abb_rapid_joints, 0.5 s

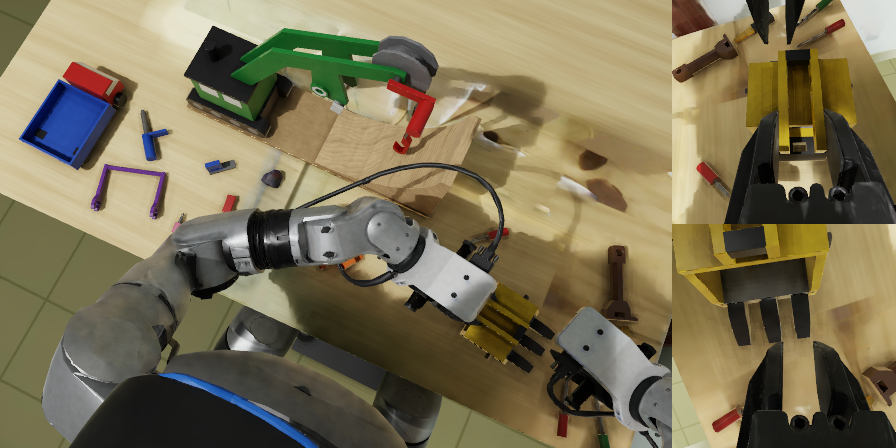R joints 3 -80 18 -4 24 5 54, 212 -253 74, 23 42 -88, 95 -31 10, 20. L joints -40 14 -52 -1 -11 31 -45, 209 -142 97, -8 -87 -48, -98 16 -12, 28. Camera 107 -5 712, 19 9 -98, 43 -90 0
T_ROB_R: MoveAbsJ [3.3,-80.4,18.1,-4.2,24.5,4.6,53.5], vmax, fine, tool0;
T_ROB_R: g_MoveTo 20.0;
T_ROB_L: MoveAbsJ [-40.2,14.3,-51.7,-0.8,-11.3,30.9,-45.3], vmax, fine, tool0;
T_ROB_L: g_MoveTo 27.9;

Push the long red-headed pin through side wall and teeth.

T_ROB_R: MoveAbsJ [27.2,-86.1,3.0,-12.2,43.7,13.2,35.4], vmax, fine, tool0;
T_ROB_R: g_MoveTo 19.9;
T_ROB_L: MoveAbsJ [-40.2,14.3,-51.7,-0.8,-11.3,30.9,-45.2], vmax, fine, tool0;
T_ROB_L: g_MoveTo 17.2;
